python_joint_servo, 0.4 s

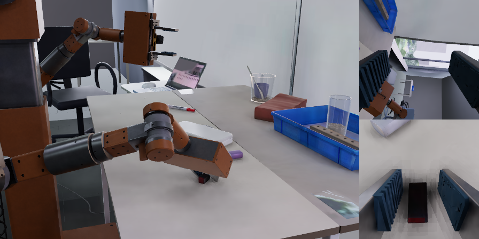R joints 97 -71 -66 -93 55 85 -61, 437 -397 17, 53 48 -70, 67 -74 0, 34. L joints -75 -120 142 -124 11 48 -72, 445 -75 292, 71 -71 -6, 9 0 100, 61. Camera 144 -1127 401, 28 91 -30, 96 -29 0
right.servo_j([1.698, -1.239, -1.148, -1.619, 0.964, 1.490, -1.056])
right.gripper.move(0.034)
left.servo_j([-1.313, -2.088, 2.482, -2.160, 0.188, 0.846, -1.251])
left.gripper.move(0.061)

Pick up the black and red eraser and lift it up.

right.servo_j([1.698, -1.239, -1.148, -1.622, 0.962, 1.494, -1.055])
right.gripper.move(0.029)
left.servo_j([-1.314, -2.087, 2.482, -2.156, 0.186, 0.849, -1.251])
